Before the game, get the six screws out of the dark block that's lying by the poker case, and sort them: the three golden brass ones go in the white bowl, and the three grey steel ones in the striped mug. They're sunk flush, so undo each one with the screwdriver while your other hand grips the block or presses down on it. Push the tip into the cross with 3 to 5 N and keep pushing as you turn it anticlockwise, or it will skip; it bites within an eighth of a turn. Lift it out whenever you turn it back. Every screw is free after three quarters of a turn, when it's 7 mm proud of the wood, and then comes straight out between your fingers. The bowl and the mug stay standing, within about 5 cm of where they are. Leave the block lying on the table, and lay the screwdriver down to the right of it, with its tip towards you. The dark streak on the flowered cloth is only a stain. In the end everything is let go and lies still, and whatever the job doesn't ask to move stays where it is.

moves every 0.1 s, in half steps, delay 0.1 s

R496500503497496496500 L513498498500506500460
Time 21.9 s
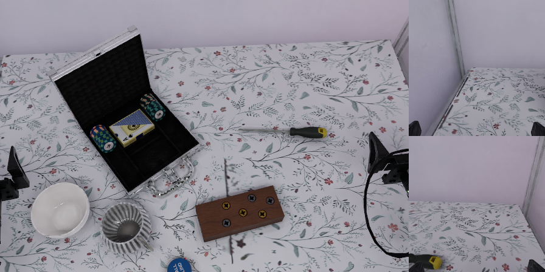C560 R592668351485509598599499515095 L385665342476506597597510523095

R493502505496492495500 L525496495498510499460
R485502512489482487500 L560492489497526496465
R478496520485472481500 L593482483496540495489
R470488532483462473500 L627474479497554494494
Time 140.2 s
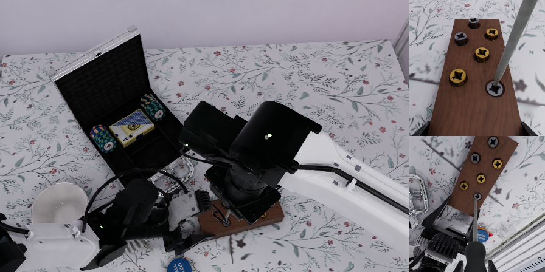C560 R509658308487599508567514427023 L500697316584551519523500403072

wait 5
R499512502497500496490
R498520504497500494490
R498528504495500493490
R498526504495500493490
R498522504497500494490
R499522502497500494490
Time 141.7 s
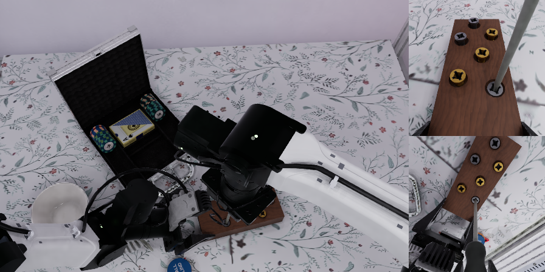C560 R508662308491599505574510434023 L500697316584551519523500403072

R509522500512338490490
R508520502512324490490
R507520504515318490490
R506520505515312490490
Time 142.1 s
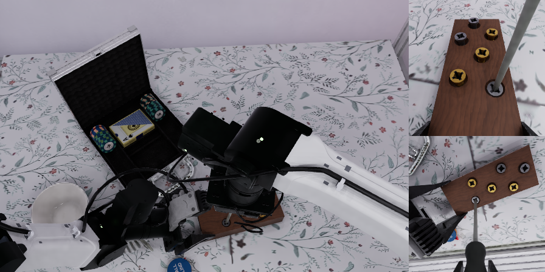C560 R510662308490599504599510495023 L500697316584551519523500403072

R505520507515308490490
R503520508515304488490
R500520509515298488490
R497518510516292486490
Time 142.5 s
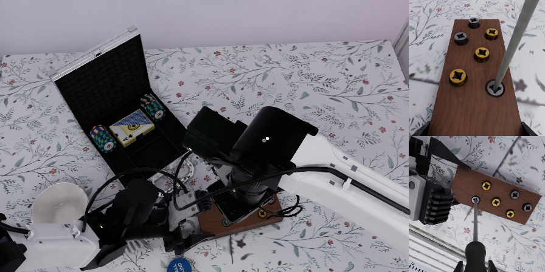C560 R511662309490599503575505566023 L500697316584551519523500403072

R496518512516288486490
R493518512516284486490
R493518514516278486490
R491518513519274485490
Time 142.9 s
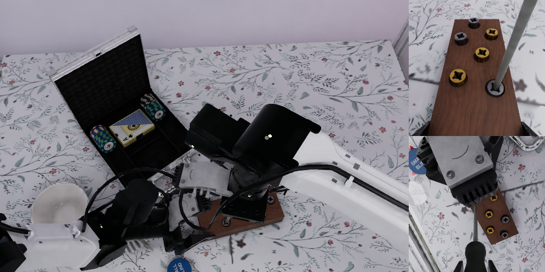C560 R511661310492600503509498600023 L500697316584551519523500403072

R489518512517270484490
R485516510518266482490
R486518509515310485490
R489518508510354489490
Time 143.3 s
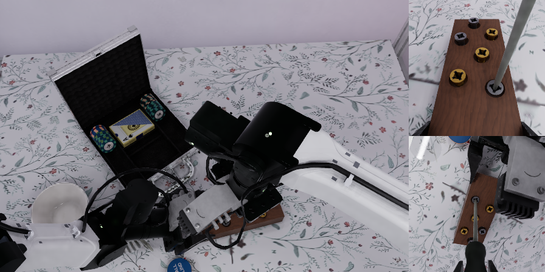C560 R510661311494600505436492577023 L500697316584551519523500403072

R492498503511400497490
R496476500512440504490
R499456497511466510490
R503436495512480515490
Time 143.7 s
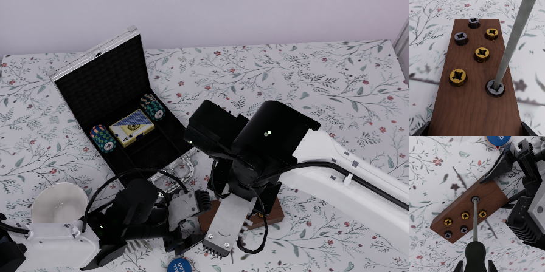C560 R510661311494600506409492540023 L500697316584551519523500403072

R505436496509516518490
R505438496503548520490
R504448497496594520490
R504456500489630521490
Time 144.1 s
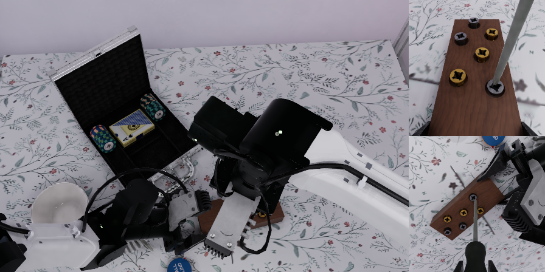C560 R510657311491599508412488547023 L500697316584551519523500403072

R506456501484656521490
R509456500483668523490
R510460498482674522490
R513468500481678519490
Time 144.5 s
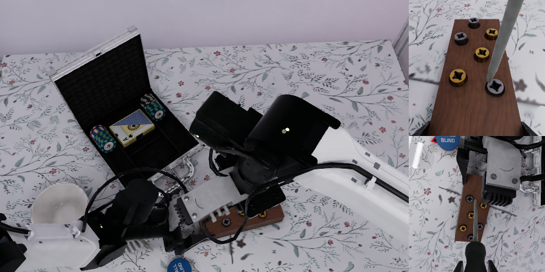C560 R510654311488599508463488592023 L500697316584551519523500403072

R512466502481680519490
R510470503484680518490
R510480503482680518490
R510486503482680518490
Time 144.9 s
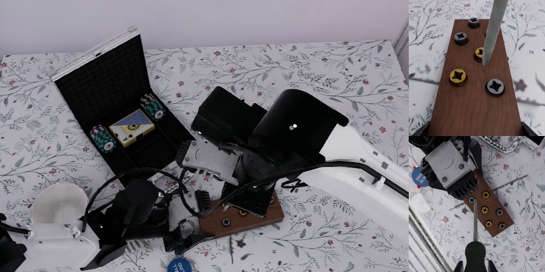C560 R512651311487599508544499590023 L500697316584551519523500403072

R502496501482680518490
R494504499479680518490
R488514498479678518490
R484520496478678516490
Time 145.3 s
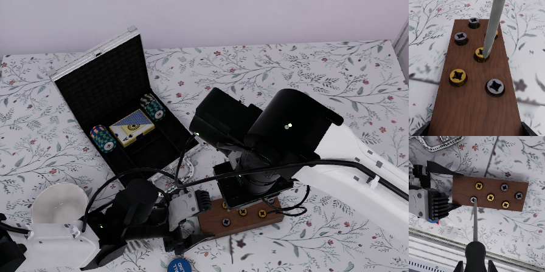C560 R512652310487599508596510527023 L500697316584551519523500403072

R480524492478676516490
R478530491476676515490
R481522492483630511490
R488512496489582508490
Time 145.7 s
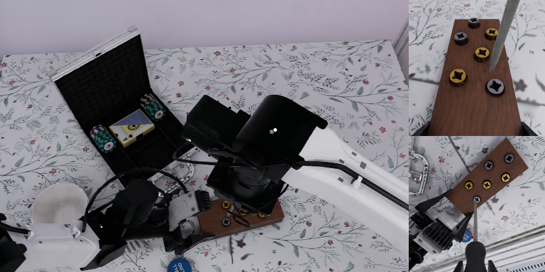C560 R510656309488599508584514448023 L500697316584551519523500403072

R493502496495542504490
R497500496498520504490
R497500496499510502490
R497500496
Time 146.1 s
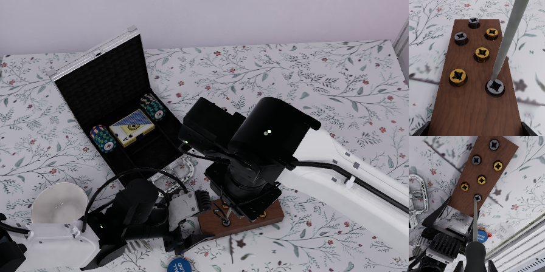C560 R509657309488599508568513428023 L500697316584551519523500403072

R497496496
R497496496
R499496497
R499496497
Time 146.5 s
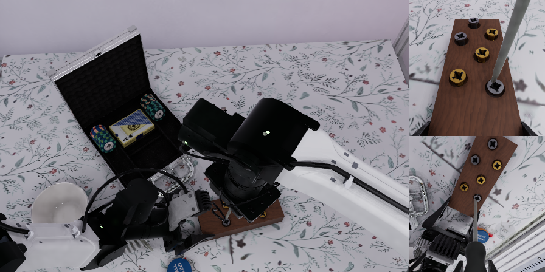C560 R509658309488599508567513427023 L500697316584551519523500403072

R499496497
R499496497
R499496497
R498506499498500499490
R498514499497500496490
R497524501497500494490
R496530503495500493490
R496534503494498490490
R496532503496500491490
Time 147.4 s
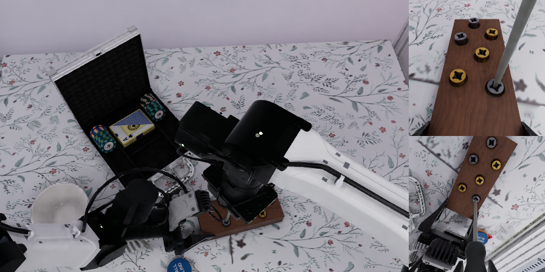C560 R508660308490599506567511426023 L500697316584551519523500403072

R500524500499474493490
R500522500499450493490
R503524499505402491490
R505524498507364490490
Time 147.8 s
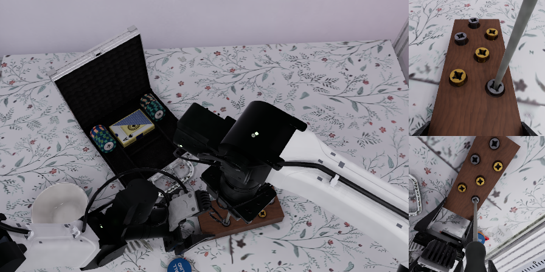C560 R508661308491599505574510433023 L500697316584551519523500403072

R507522499512338490490
R509522500512324490490
R507522504515316490490
R506522505515312490490
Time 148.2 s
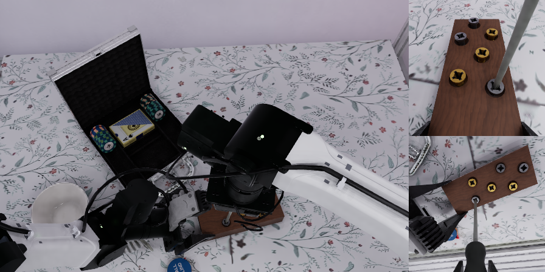C560 R510661308490599504599510494023 L500697316584551519523500403072

R504522509515308490490
R503522511515302488490
R501520512515298488490
R500520513516292486490
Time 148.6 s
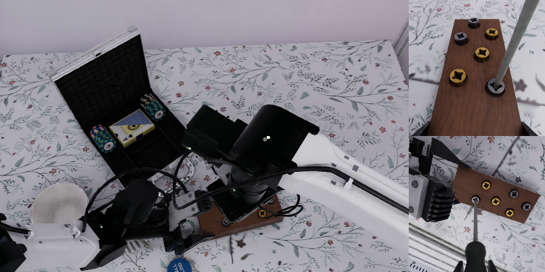C560 R511660309491599503575505565023 L500697316584551519523500403072

R497520514516288486490
R494520515516284486490
R493520514516278486490
R490520515517274484490
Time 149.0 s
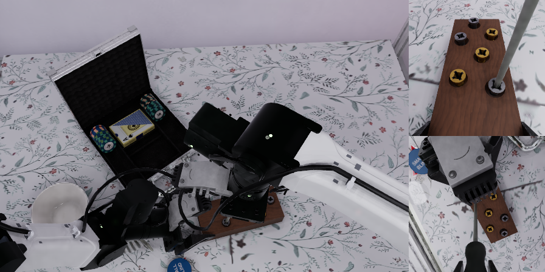C560 R511660310492600504509497600023 L500697316584551519523500403072

R491520513512318486490
R490520511508362489490
R494498508509406496490
R498476504509446505490
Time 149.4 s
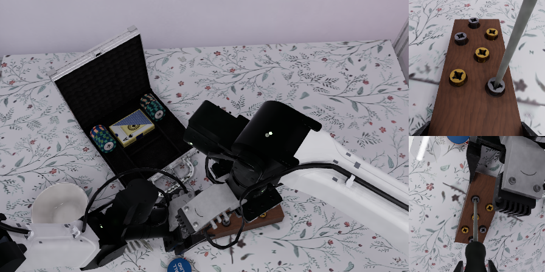C560 R510660311494600505442492581023 L500697316584551519523500403072

R502456501510470512490
R505436498511482517490
R519434503507524522490
R535434507501564523490
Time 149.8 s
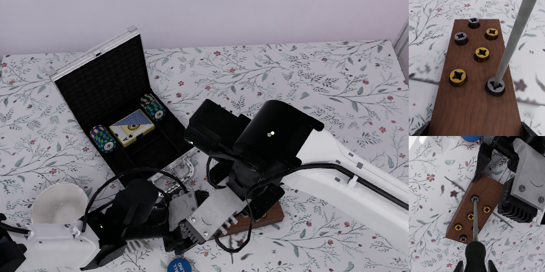C560 R510658311492599507431490571023 L500697316584551519523500403072

R545452513493600521490
R552472521486620518490
R551486523482630518490
R551490520482634518490
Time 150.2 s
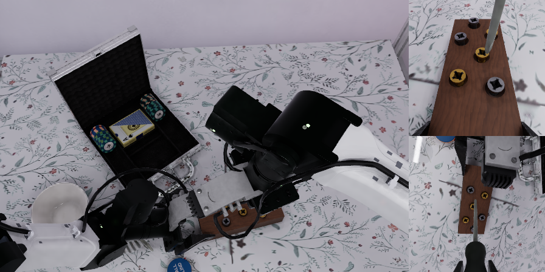C560 R516653313489599509466488593023 L500697316584551519523500403072

R551486515484634518490
R547480514486636518490
R547480514488636519490
R547482514488638519490
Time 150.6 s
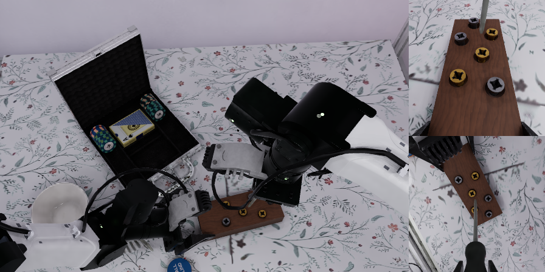C560 R524655315491599507529496596023 L500697316584551519523500403072

R551486511487638516490
R550484513489638517490
R535482507493602514490
R521482502498564512490
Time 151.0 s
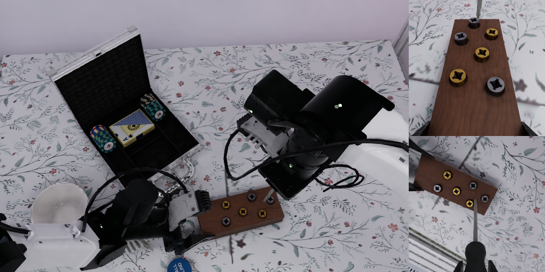C560 R531655317491599506580503560023 L500697316584551519523500403072

R509480500502532510490
R507482499503516506490
R506480501503510506490
R504480500503506506490
